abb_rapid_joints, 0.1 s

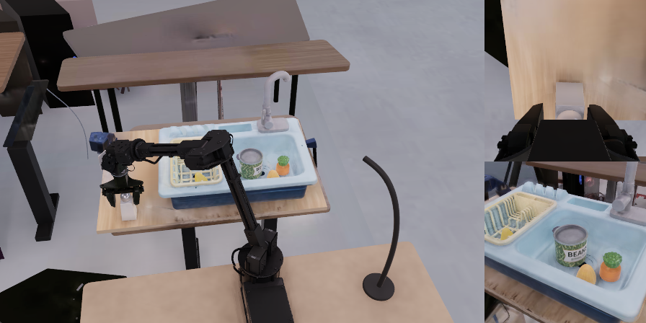R joints 54 20 1 -2 67 54, 225 299 31, 0 1 -100, -1 -100 -1, 45. Camera -665 147 927, 74 -12 -67, -15 -99 0
MoveAbsJ [53.9,20.2,0.7,-1.7,66.9,54.4], vmax, fine, tool0;
g_MoveTo 44.6;

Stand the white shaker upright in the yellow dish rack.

MoveAbsJ [53.7,20.9,0.1,-2.1,67.6,54.8], vmax, fine, tool0;
g_MoveTo 43.9;
